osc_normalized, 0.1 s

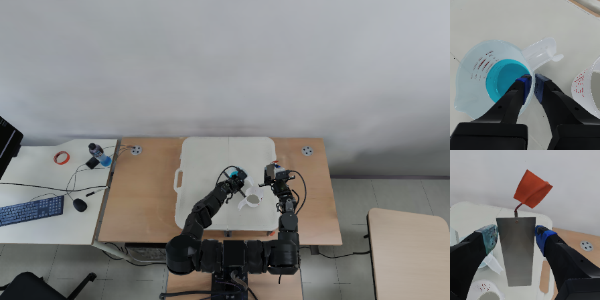R 420 -179 245, 94 26 -20, 27 -96 -1, 44. L 420 -53 76, 53 -48 -70, -75 -66 -12, 3. Camera -112 6 1365, 48 2 -88, 2 -100 -1

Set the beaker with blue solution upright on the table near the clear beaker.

[0.000, 0.000, 0.000, 0.000, 0.000, 0.000, 0.34, 0.000, -0.001, -0.002, 0.000, 0.000, 0.000, 0.10]
